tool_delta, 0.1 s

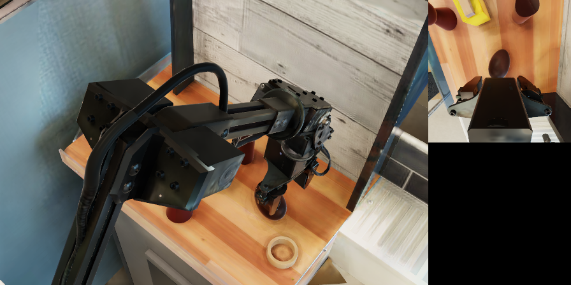R 91 606 359, -7 100 -1, 74 7 67, 55. Camera 672, 0 81 58, 100 0 0

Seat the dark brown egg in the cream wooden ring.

R515498502500488508501
